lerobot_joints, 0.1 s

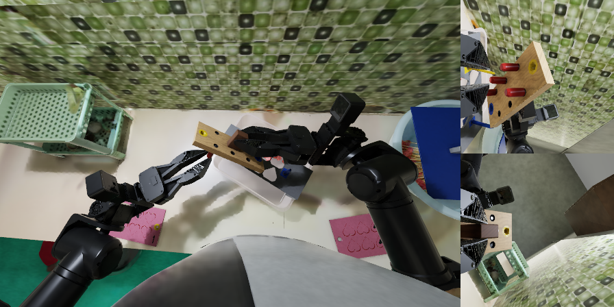R joints 10 -18 14 -115 -35 29 67, 276 55 236, 0 99 17, 87 8 -49, 18. L joints 53 36 4 -119 35 -22 -43, 243 138 188, 56 -83 0, -81 -55 20, 17. Camera 144 44 607, 26 8 -96, 6 -100 -6
{"right_j1.pos": 9.9, "right_j2.pos": -18.0, "right_j3.pos": 14.2, "right_j4.pos": -115.0, "right_j5.pos": -35.0, "right_j6.pos": 29.1, "right_j7.pos": 67.0, "right_grip.pos": 20, "left_j1.pos": 52.8, "left_j2.pos": 35.7, "left_j3.pos": 3.6, "left_j4.pos": -118.9, "left_j5.pos": 35.0, "left_j6.pos": -22.0, "left_j7.pos": -43.4, "left_grip.pos": 19}

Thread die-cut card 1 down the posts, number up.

{"right_j1.pos": 9.9, "right_j2.pos": -18.0, "right_j3.pos": 14.2, "right_j4.pos": -115.0, "right_j5.pos": -35.0, "right_j6.pos": 29.1, "right_j7.pos": 67.0, "right_grip.pos": 0, "left_j1.pos": 69.2, "left_j2.pos": 38.4, "left_j3.pos": 15.8, "left_j4.pos": -130.6, "left_j5.pos": 37.9, "left_j6.pos": -18.3, "left_j7.pos": -38.3, "left_grip.pos": 18}
